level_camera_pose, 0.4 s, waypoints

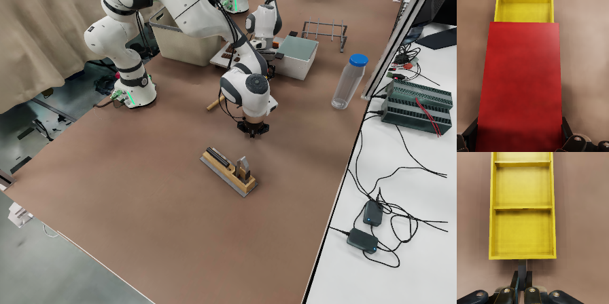R 79 821 689, 3 97 24, 99 1 -16, 9. L 133 832 1035, -7 91 -42, -99 -1 14, 79. Camera 851, -3 81 59, 100 3 0
R520705422503597524599501484009 L533708509493591458401499514079

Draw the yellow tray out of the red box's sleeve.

R519709422503597525599501484000 L533711509493591459401499514039
